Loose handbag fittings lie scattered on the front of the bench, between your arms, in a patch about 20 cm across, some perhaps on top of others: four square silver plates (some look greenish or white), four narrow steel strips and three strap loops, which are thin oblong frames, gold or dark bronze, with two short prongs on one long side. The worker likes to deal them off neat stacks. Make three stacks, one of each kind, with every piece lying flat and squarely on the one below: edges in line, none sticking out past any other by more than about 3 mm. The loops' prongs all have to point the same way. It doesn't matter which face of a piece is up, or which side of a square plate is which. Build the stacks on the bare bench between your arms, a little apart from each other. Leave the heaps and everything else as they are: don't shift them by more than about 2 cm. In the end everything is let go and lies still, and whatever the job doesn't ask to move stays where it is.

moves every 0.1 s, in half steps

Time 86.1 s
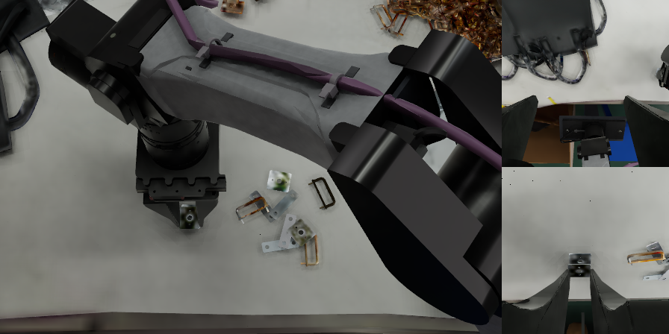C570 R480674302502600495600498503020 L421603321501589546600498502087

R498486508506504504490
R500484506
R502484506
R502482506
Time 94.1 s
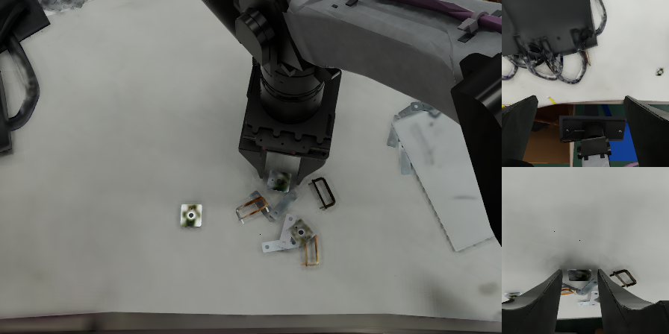C570 R504676315499600498599501484035 L421603321501589546600498502087

hold
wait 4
R500502500500500498465
R500502500500500500465
R498502500500502500480
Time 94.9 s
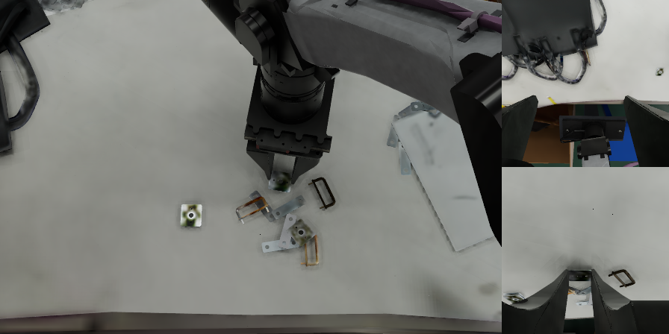C570 R504676315500600498599500484022 L421603321501589546600498502087

R498502500500502500480
R498502500500500500480
R490490504504500502490
R484478507506498504490
R482462509506498504490
R485446513508500506490
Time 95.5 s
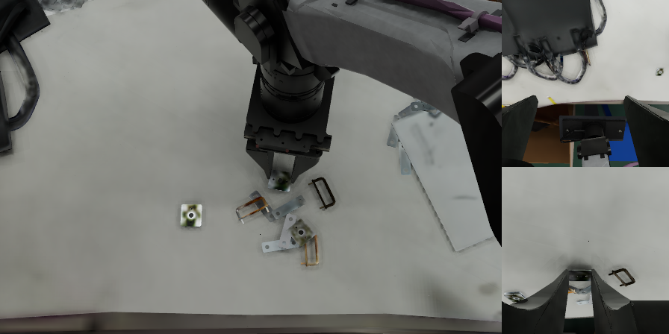C570 R504676315500600498599500484022 L421603321501589546600498502087

R479438511508488506490
R476436505508476504490
R462442498508450504490
R447452489508426504490
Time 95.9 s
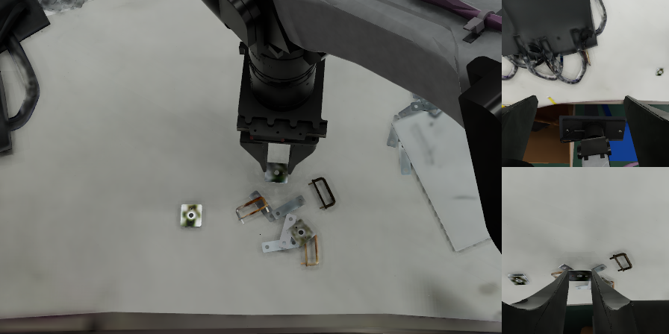C570 R503671315501600497600499492022 L421603321501589546600498502087

R435466479506400504490
R433480473504384502490
R431484471504370502490
R427482472504362504490
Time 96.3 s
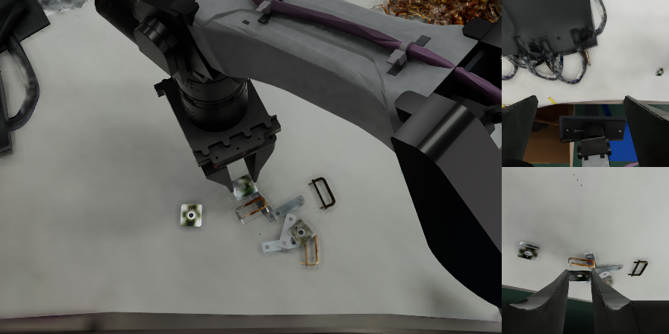C570 R491669310502600498585500552022 L421603321501589546600498502087

R427478472504360504490
R431478471504362504490
R439478473504374504490
R447480477502384504490
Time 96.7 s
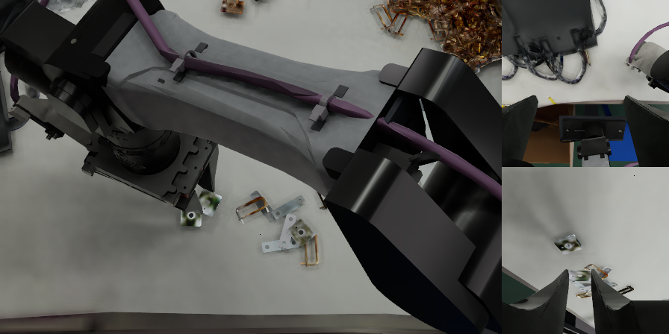C570 R481669305502600499535500594022 L421603321501589546600498502087

R465486482500410502490
R477494485500432500490
R487504489498458500490
R492510490498476500490
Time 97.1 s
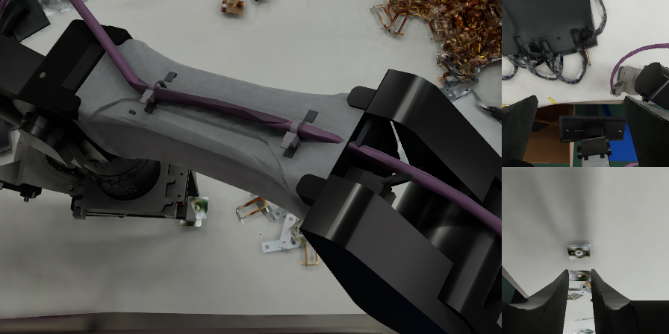C570 R479670303504600498504502600022 L421603321501589546600498502087

R490512494500486502490
R484514495502492506490
R486508493502494504490
R493502488
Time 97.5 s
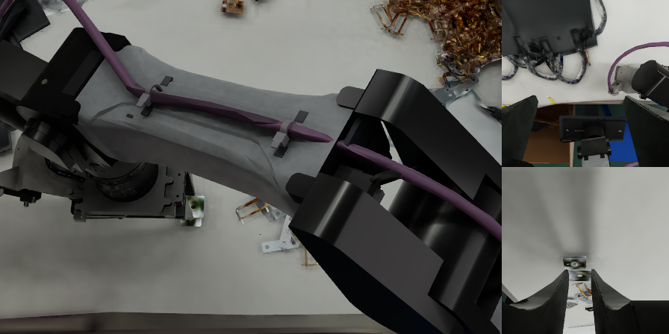C570 R477673304502600499501501600022 L421603321501589546600498502087

R493498488
R493496488
R493494488
R493494488
R493494488
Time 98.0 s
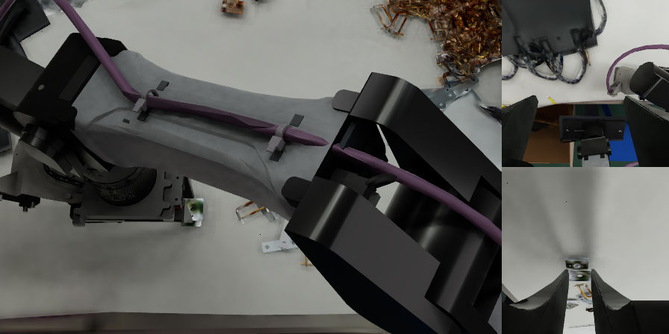C570 R477673303503600499499501600022 L421603321501589546600498502087

R496494492
R498494498
R500494500
R500494500
R500494500
R498492502
R498494502
R498494502
R498494502
R498494502
R498494502
R498494502
R498494502
R498494502
R498494502
R498494502
R498494502
R498494502
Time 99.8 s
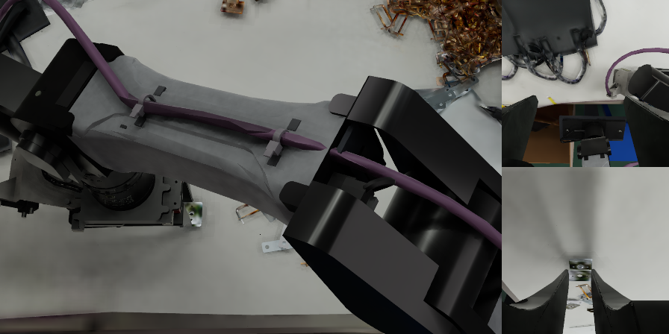C570 R477673302503600499499501600022 L421603321501589546600498502087

R498496502
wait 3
R502500502
R506502504500504500490
R506506504
R506512500
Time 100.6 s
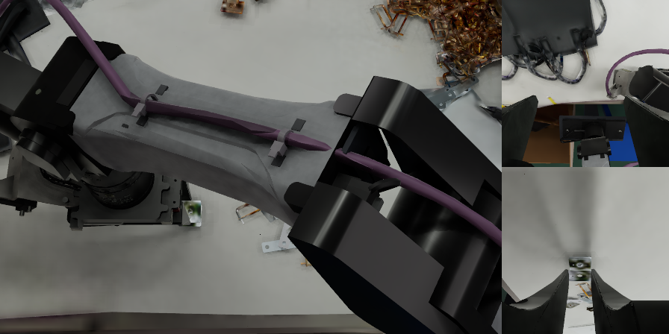C570 R476673303502600500499500600022 L421603321501589546600498502087

R506514500
R506516500
R506514500
R506514500
R506514500
R506514500
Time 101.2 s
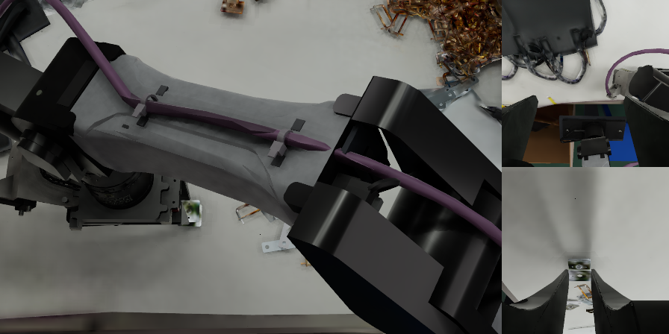C570 R476673303502600500499500600022 L421603321501589546600498502087

R506514500
R508512498
R508512498
R506510500
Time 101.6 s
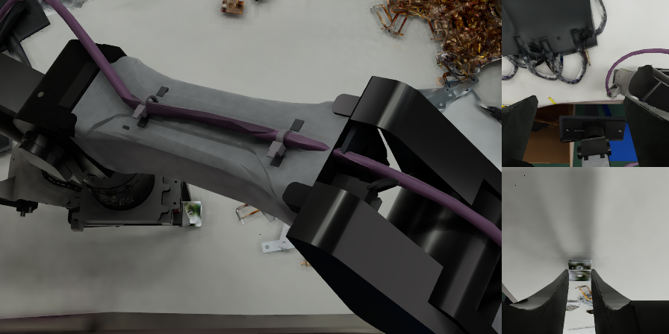C570 R476673303502600500499500600022 L421603321501589546600498502087

R504508500
R504508500
R504508500
R502506500
R502506502
R502506500
R502506500
R502506500
R502506500
R502506500
R502504500
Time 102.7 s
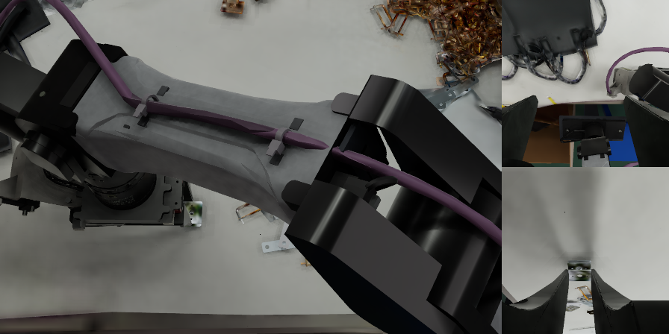C570 R477674303502600500500500600022 L421603321501589546600498502087

hold
hold
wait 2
R500500500500500500516
R500498500500500500516
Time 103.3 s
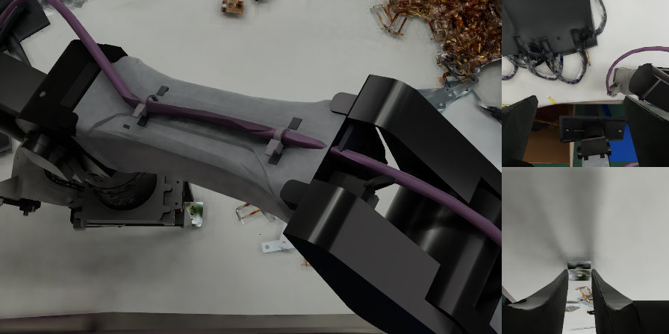C570 R477674303503600500500500600030 L421603321501589546600498502087

R500498500500500500514
hold
R496488502502500502500
R492480504502498504500
R490466504502498506500
R486454507502498508500
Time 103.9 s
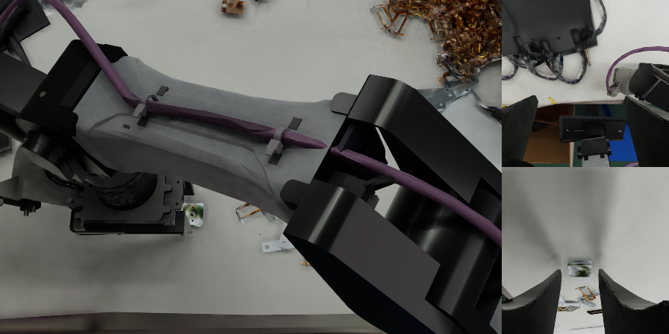C570 R477674302503600499500501600037 L421603321501589546600498502087

R502438502504490508500
R516428497504482508500
R553424485502462506496
R581424476502446506500
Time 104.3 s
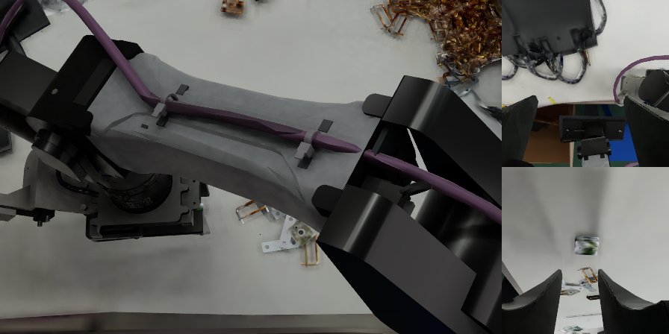C570 R482670301505600498494502600036 L421603321501589546600498502087

R595442475504430508500
R593462477506420510500
R579476486511418512500
R570480491513418513500
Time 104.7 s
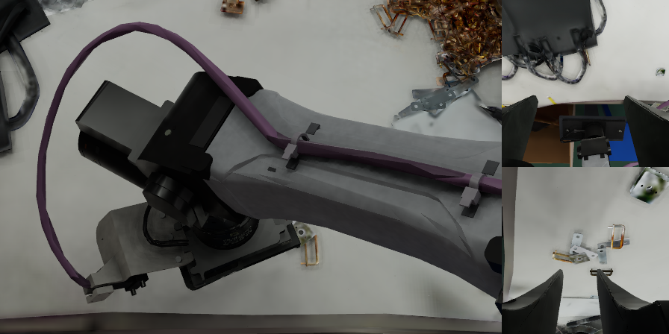C570 R499666295504600499461502592034 L421603321501589546600498502087

R548486500513432511500
R534492502510446510500
R514508505508464506500
R506518506504478502500
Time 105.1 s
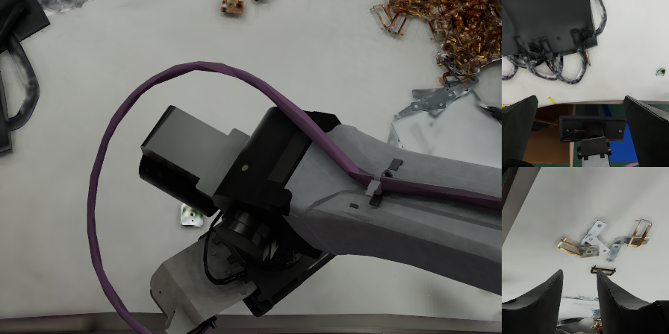C570 R507668294500600502437498578034 L421603321501589546600498502087

R492518508504488504500
R486520511504492506500
R492514506502494502500
R498506502
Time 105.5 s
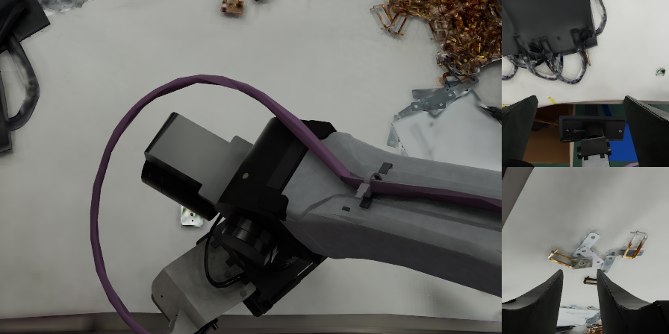C570 R506672295498600504434496575034 L421603321501589546600498502087

hold
R498496502
R498494502
R498494502
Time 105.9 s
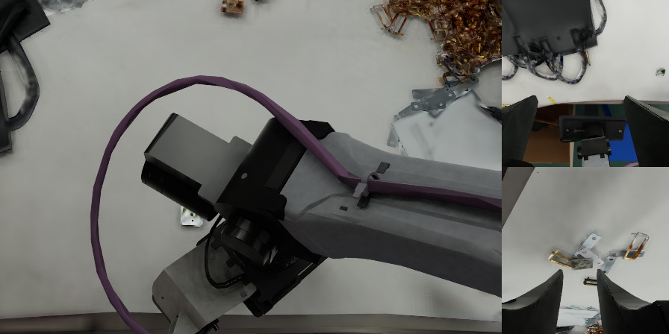C570 R506672295499600504434496575034 L421603321501589546600498502087

R498494502
R498494502
R498496502
R498496500
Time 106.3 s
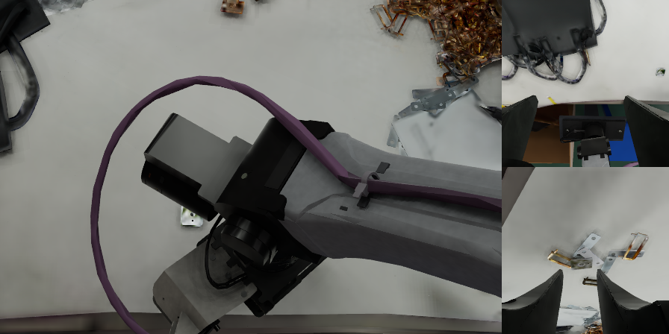C570 R506672295499600504433496574034 L421603321501589546600498502087

R498496500
R498496500
R498496500
R498496500
R498496500
R498496500
R498496500
R498496500
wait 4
R500502496
R500506494
R500510494
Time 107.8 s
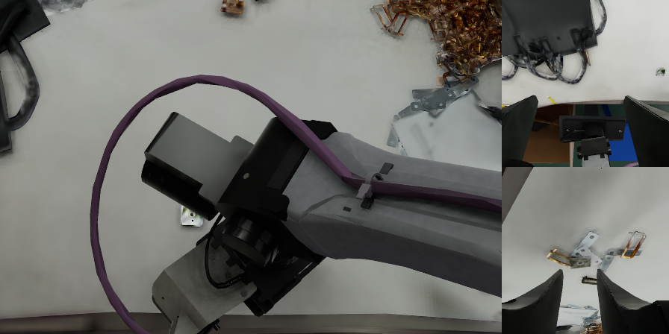C570 R505672295498600505433495574034 L421603321501589546600498502087

R500514494
R500514496
R498514498
R500514496
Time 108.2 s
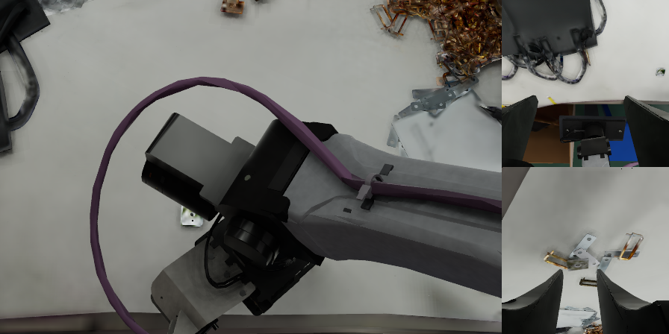C570 R505672296497600505433494574034 L421603321501589546600498502087

R502512496
R502514496
R502514496
R502514496
R504512496
R504512496
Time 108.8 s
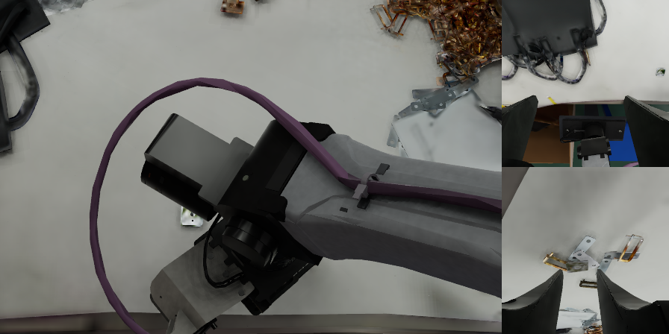C570 R505673296497600505433494574034 L421603321501589546600498502087

R502508496
R502506496
hold
hold
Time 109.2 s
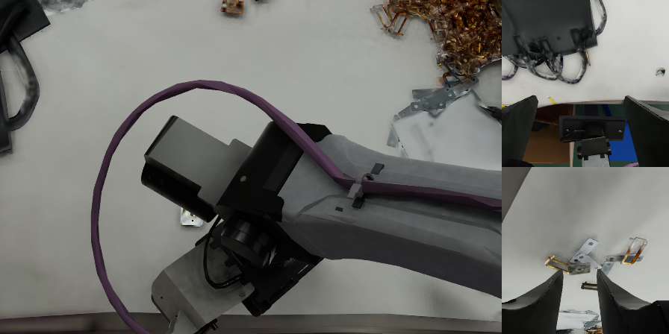C570 R505674295498600505434495575034 L421603321501589546600498502087

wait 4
R502502500
R504506498
R504508498
R502508500
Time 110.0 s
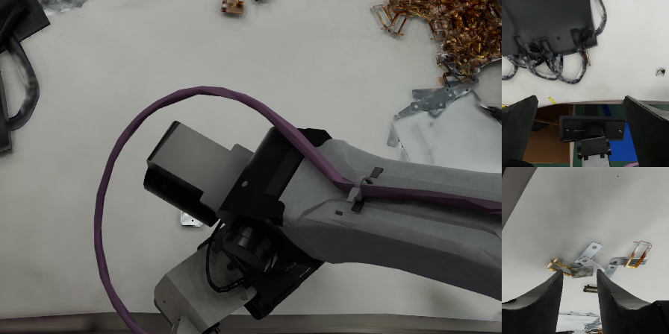C570 R506675295498600505433495575034 L421603321501589546600498502087

R498506500
R498504502
R498504502
R498504502
R498504502
R498504502
R498504502
R498504502
R498504502
R498504502
R498504502
R498504502
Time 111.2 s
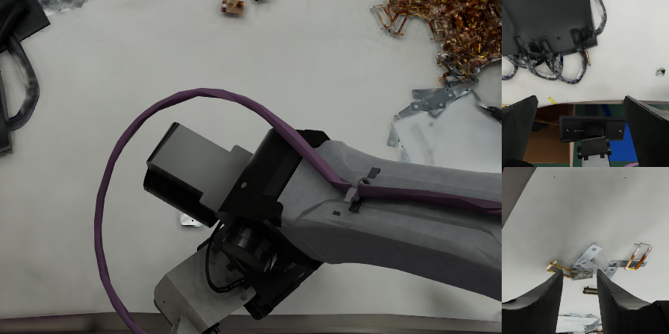C570 R505675295498600505433495574034 L421603321501589546600498502087

R498504500500498500467
R498504500500498500467
R498504500498498502480
R500508492494498502490
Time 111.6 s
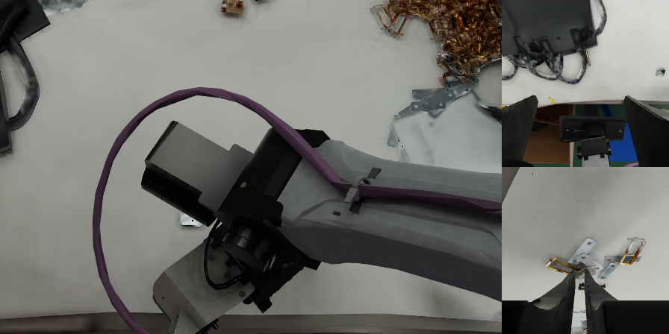C570 R505675297498600508434493574009 L421603321501589546600498502087

R499508488492498500492
R499510488492498500492
R499510488492498500492
R499510488492498500492
R499510488492498500493
R501510486492500500493
R501510486492498500493
R501510488492498500493
R499510488492498500493
R501510486492498500493
R501510486492498500493
R500502494496500500514
R500496500500500500500
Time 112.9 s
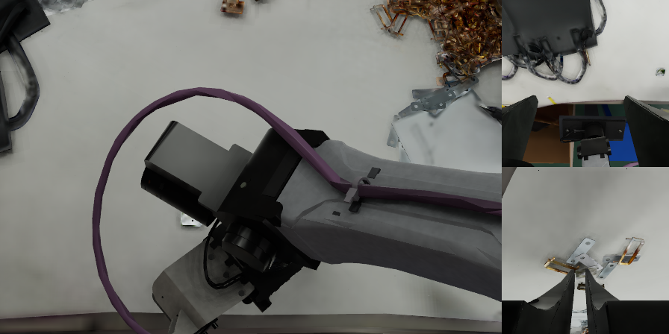C570 R505675297499600509433493574016 L421603321501589546600498503087

R480498499504500496500
R458494500508502494489
R480484505507502486493
R516476509505504484500
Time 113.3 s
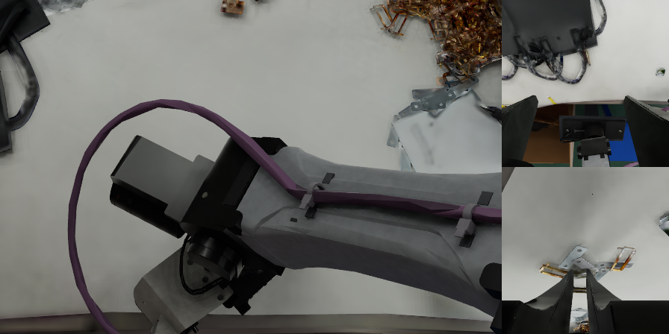C570 R503675297505599511432495574013 L421603321501589546600498503087

R531472513498504492524
R521470519494502502523
R507472514487502513512
R496472504481500519500
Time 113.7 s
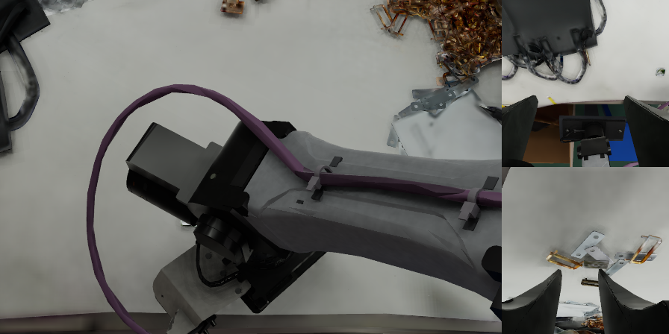C570 R507675297509599506434501575036 L421603321501589546600498503087

R488472499485498519500
R484470499491498516500
R484468503497498514500
R486468505499498512500
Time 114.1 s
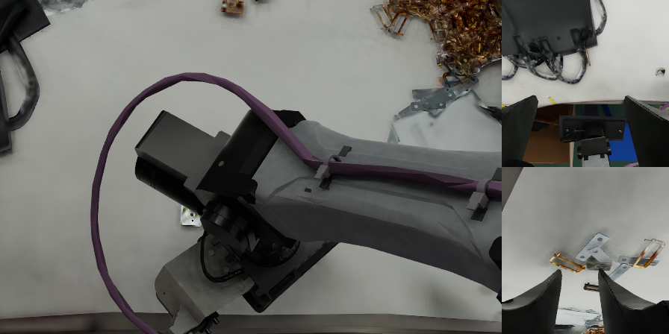C570 R507676296507600501434503575036 L421603321501589546600498503087

R488468507499500512500
R488468507499500512500
R486472511503500512500
R488482509502500508500
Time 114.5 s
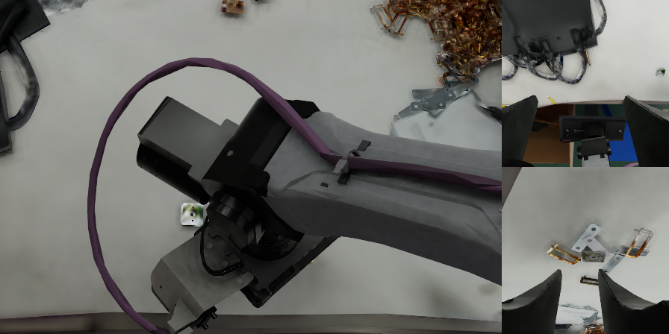C570 R506672297502600501433501575036 L421603321501589546600498503087

R496492502
hold
hold
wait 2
R498494504
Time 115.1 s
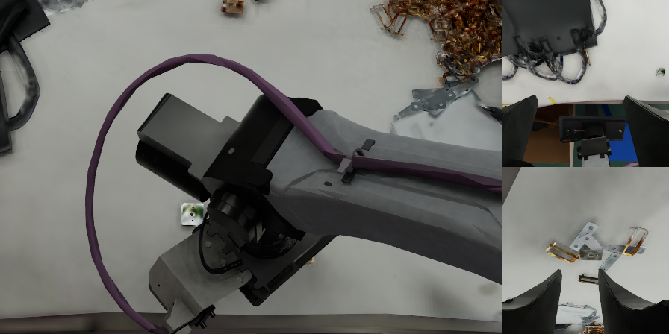C570 R505671297501600501433500574036 L421603321501589546600498503087

R494490506502500502500
R488482509502512504500
R488476507502526506500
R488474509500558504500
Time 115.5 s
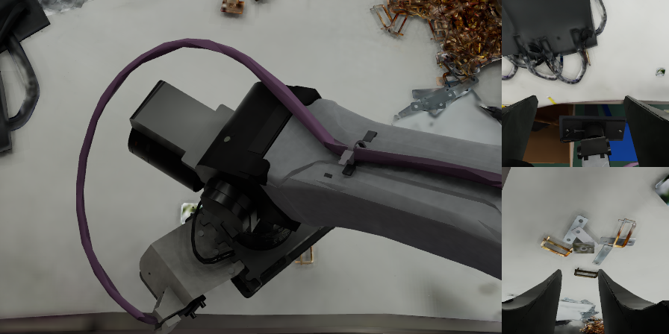C570 R504668298500600502438498578036 L421603321501589546600498503087

R492476508496586504500
R496488510492616504491
R502504506484634503491
R506520500476646499495
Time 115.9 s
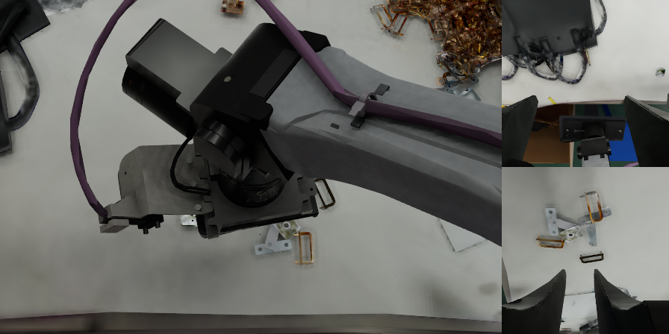C570 R503663302495600501487498599028 L421603321501589546600498503087

R502522496474650499500
R496522494472642501500
R492520492472632501500
R491526484472604499500
